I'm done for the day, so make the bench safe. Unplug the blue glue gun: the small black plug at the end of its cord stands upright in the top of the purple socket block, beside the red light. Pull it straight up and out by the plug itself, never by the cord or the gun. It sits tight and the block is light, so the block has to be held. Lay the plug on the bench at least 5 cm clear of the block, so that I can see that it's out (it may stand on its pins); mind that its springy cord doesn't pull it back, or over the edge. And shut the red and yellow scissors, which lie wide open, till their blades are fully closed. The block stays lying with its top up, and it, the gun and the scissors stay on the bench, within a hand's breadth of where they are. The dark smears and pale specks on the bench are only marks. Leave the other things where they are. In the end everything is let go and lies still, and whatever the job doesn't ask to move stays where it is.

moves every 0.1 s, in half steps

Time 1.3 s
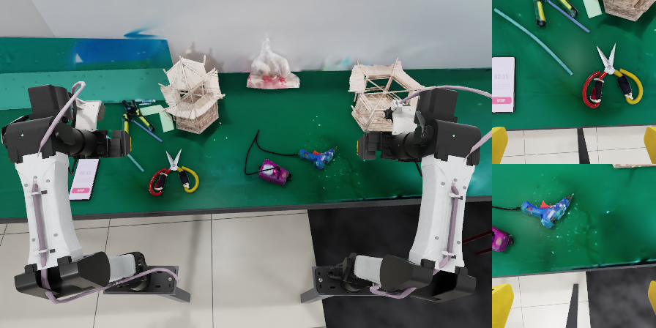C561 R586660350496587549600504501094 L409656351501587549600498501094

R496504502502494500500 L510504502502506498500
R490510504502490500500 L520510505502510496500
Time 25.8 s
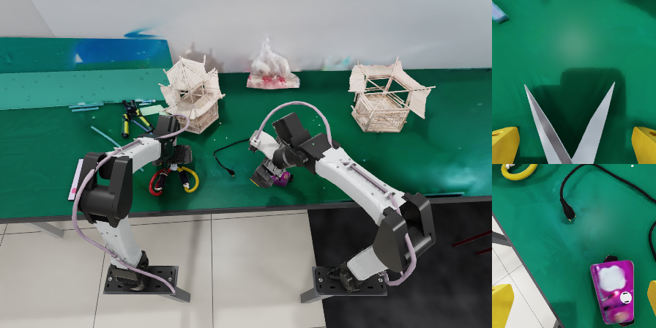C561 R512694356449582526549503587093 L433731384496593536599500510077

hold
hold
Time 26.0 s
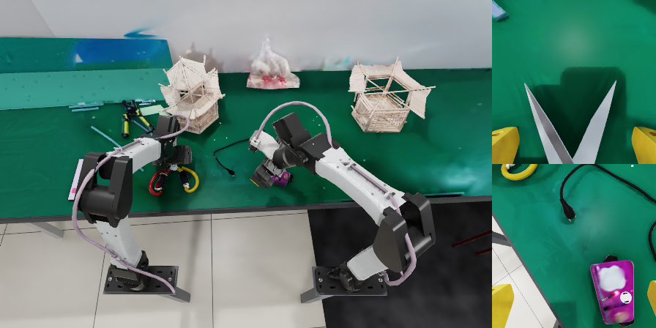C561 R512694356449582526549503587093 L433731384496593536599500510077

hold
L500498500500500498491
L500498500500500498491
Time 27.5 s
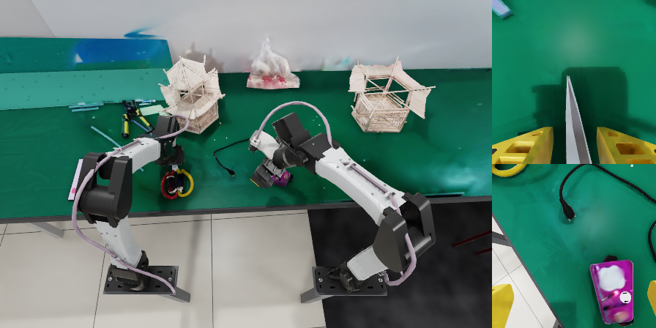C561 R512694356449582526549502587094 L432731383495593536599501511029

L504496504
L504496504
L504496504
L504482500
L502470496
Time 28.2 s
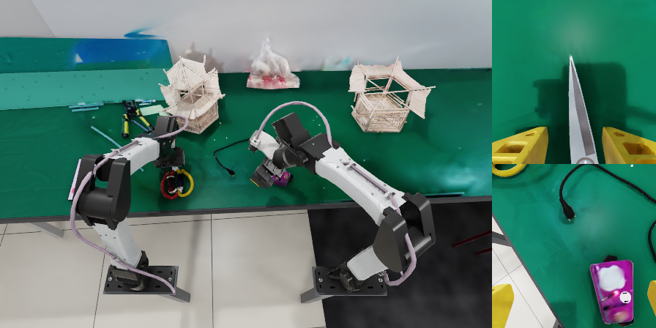C561 R512694356449582526549502587094 L432728379496595531599501511039

L507384480510500498540
L511370481514500497535
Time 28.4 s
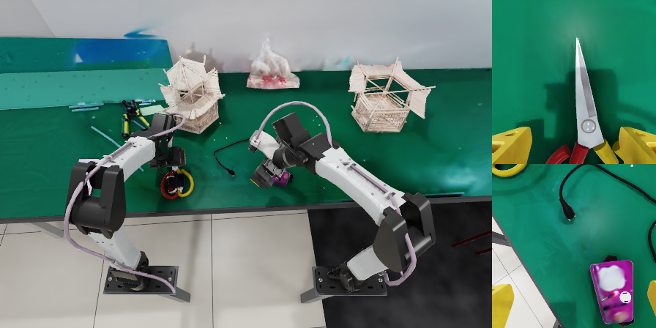C561 R512694356449582526549502587094 L432721375496595530599501510068

L515384487516500497535
L514404493514498499518
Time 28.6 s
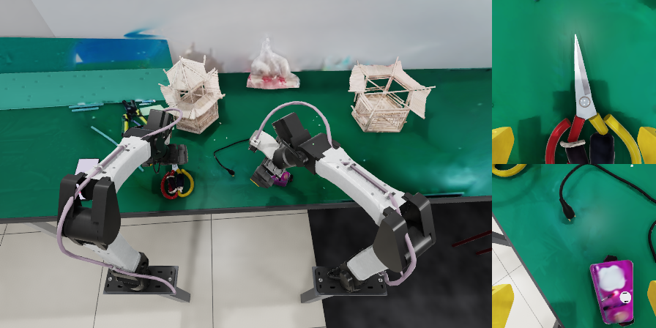C561 R512694356449582526549502587094 L433712373496594533600501509089

L510440502510498498509
L506464510510498498500
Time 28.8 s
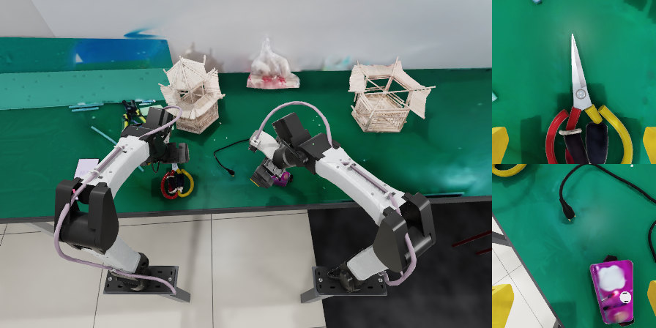C561 R512694356449582526549502587094 L434709372497594533600500509093

L503476514508496500500
L501476512508496500500
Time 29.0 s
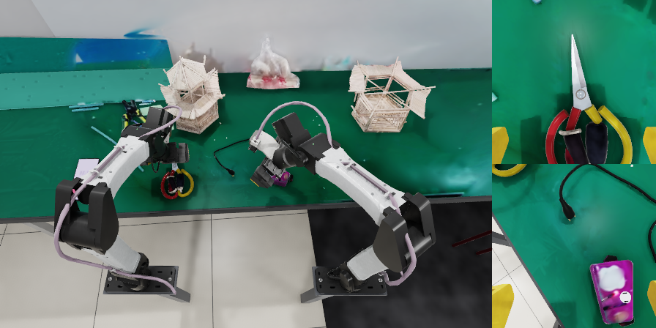C561 R512694356449582526549502587094 L434709372497594533600500509093

L501476512508496500500
L501476512508498500500
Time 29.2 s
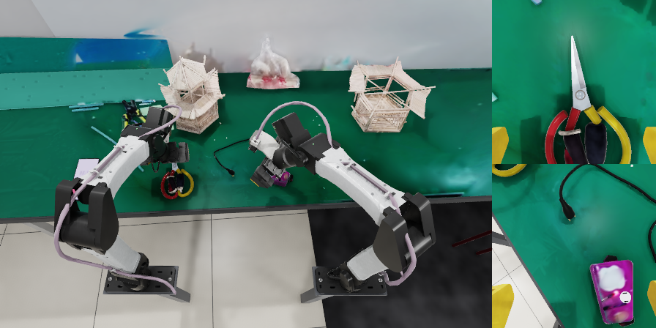C561 R512694356449582526549502587094 L434709372497594534600500510093

L502478510508498500500
L500484508506498500500
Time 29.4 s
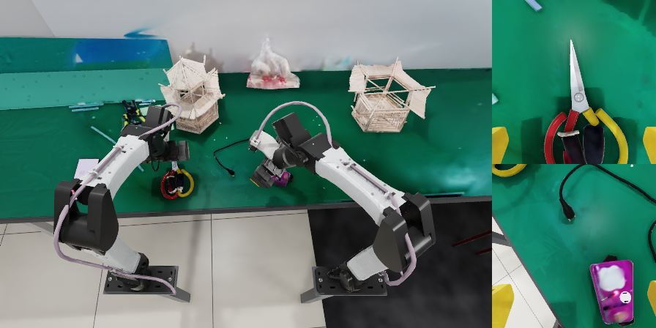C561 R512694356449582526549502587094 L434707373497594535599499510093

L500490504
L500496502
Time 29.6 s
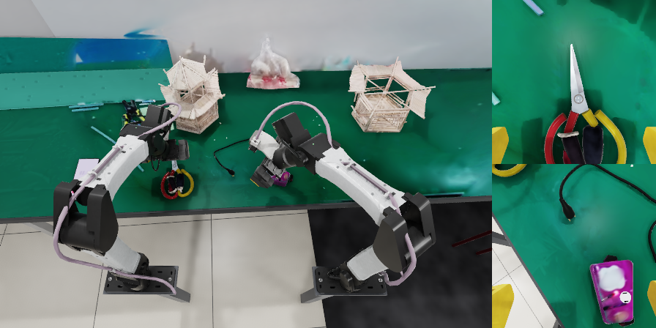C561 R512694356449582526549502587094 L434707373497593536599499511093

L500500502
hold
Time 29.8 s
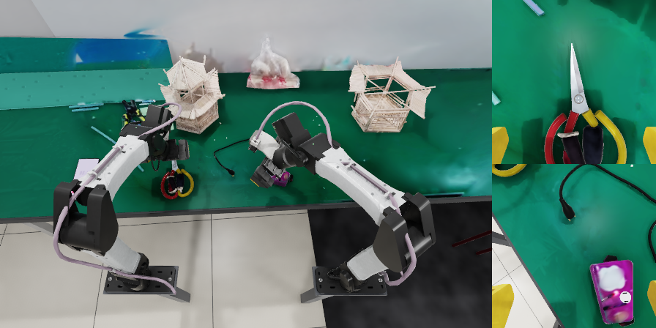C561 R512694356449582526549502587094 L434706373496593536599500511093

hold
hold
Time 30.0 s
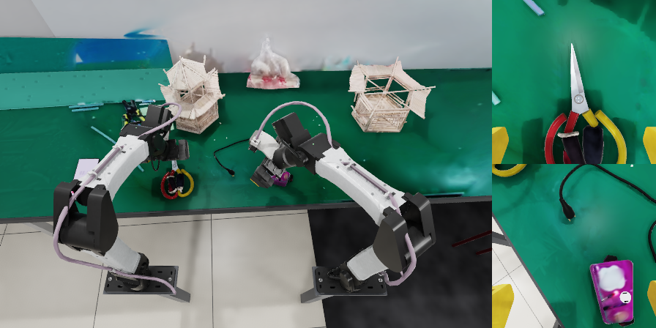C561 R512694356449582526549502587094 L434706373496593536599500511093

hold
hold
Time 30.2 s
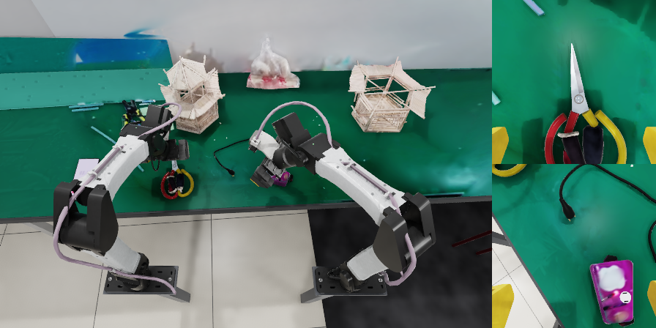C561 R512694356449582526549502587094 L434706373496593536599500511093

hold
hold
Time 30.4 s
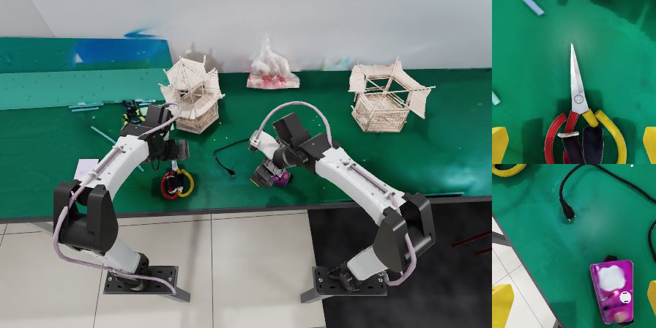C561 R512694356449582526549502587094 L434706373496593536599500511093

hold
hold
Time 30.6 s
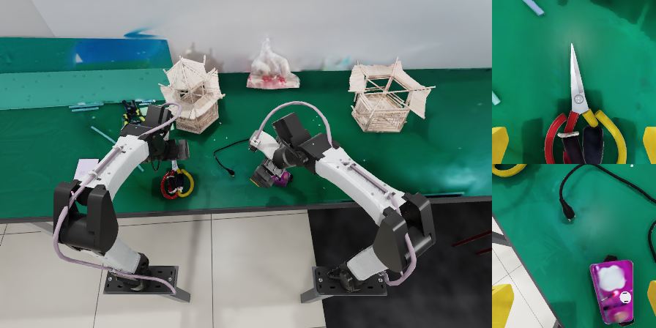C561 R512694356449582526549502587094 L434706373496593536599500511093

hold
hold
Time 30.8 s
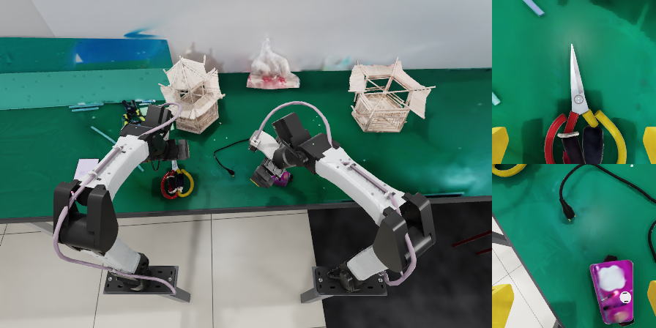C561 R512694356449582526549502587094 L434706373496593536599500511093

done
